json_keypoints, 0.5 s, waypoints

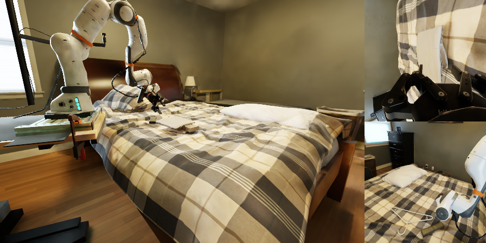R 482 20 129, 34 -74 -58, -24 53 -81, 71. Camera 219 -1064 305, 34 91 -23, 93 -36 0
{"arm": {"points": [441.6, 108.5, 198.6, 493.4, -4.3, 166.0, 471.4, 43.8, 91.9]}}

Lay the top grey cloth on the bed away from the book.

{"arm": {"points": [461.6, 67.0, 157.3, 513.6, -45.8, 125.0, 491.7, 2.1, 50.7]}}
